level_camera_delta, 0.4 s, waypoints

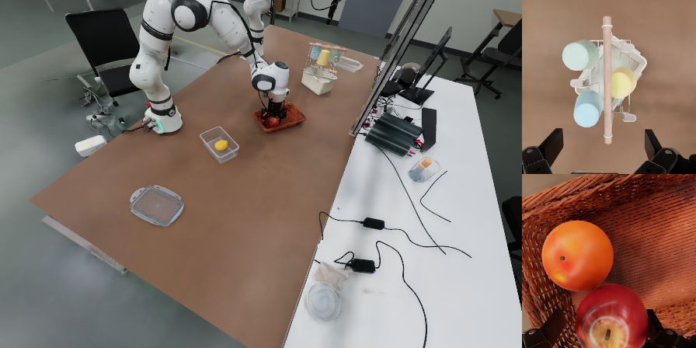R 124 824 973, -1 100 0, 99 2 16, 88. L 451 452 1500, 0 100 0, -34 0 -94, 88. Camera 868, 6 81 59, 100 -7 0

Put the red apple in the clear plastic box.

R511508500500500498496 L500500500500500500501
